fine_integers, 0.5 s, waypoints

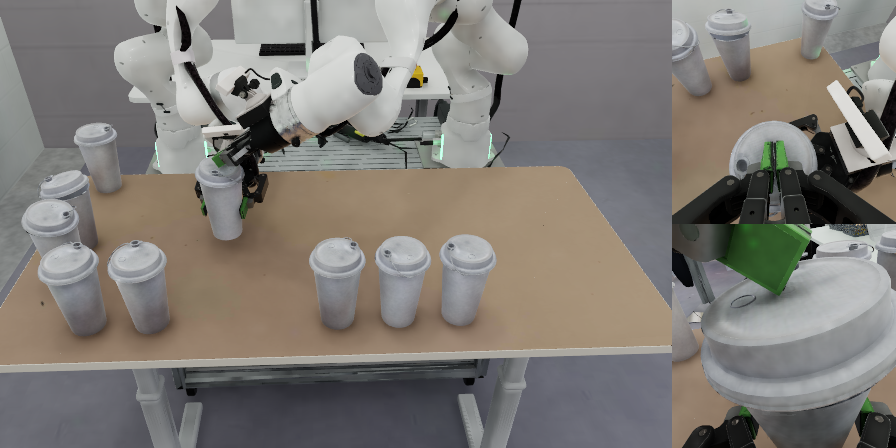R 553 -211 92, 95 -16 -25, -17 -99 0, 68. L 542 -203 204, -29 -76 -58, -94 35 1, 0. Camera 1487 -26 729, -81 3 -58, 4 100 0
55338,-21054,9220,24022,-2061,18517,6823,54211,-20337,20389,12931,-18612,6642,0

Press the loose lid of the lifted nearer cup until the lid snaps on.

55338,-21054,9220,24020,-2229,18425,2899,54411,-20345,19589,12927,-18556,6740,13
